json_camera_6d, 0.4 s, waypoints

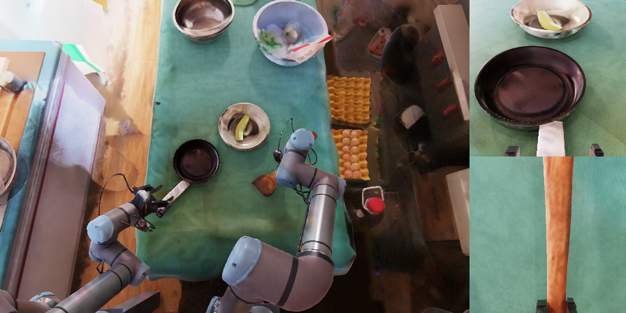R 205 46 1274, -8 34 94, 71 68 -19, 18. L -272 146 1165, 48 -27 83, 72 66 -21, 60. Camera 1283, 1 -30 -95
{"right": {"position": [0.205, 0.046, 1.274], "rotation": [0.701, -0.651, 0.293, 0.709, 0.680, -0.186], "gripper": 0.018}, "left": {"position": [-0.272, 0.146, 1.165], "rotation": [0.490, -0.702, -0.517, 0.725, 0.658, -0.205], "gripper": 0.060}}

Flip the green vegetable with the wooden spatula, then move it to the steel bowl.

{"right": {"position": [0.218, 0.073, 1.271], "rotation": [0.799, -0.544, 0.257, 0.598, 0.764, -0.241], "gripper": 0.000}, "left": {"position": [-0.272, 0.146, 1.165], "rotation": [0.490, -0.701, -0.517, 0.725, 0.658, -0.204], "gripper": 0.060}}
